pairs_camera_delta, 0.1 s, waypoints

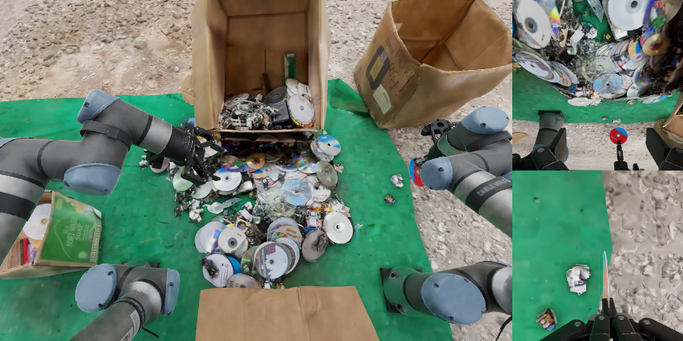R 624 -11 822, 19 37 91, 98 -17 -14, 3. L -99 -15 622, 68 34 65, 6 -91 40, 87. Camera 895, -2 -40 -92

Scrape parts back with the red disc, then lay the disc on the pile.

R: position x=-2 y=+7 z=+14 rotation rx=-0.1 ry=-0.3 rz=+0.3 grip=-3 | L: position x=+0 y=-1 z=+0 rotation rx=+0.2 ry=+0.4 rz=+0.2 grip=+1
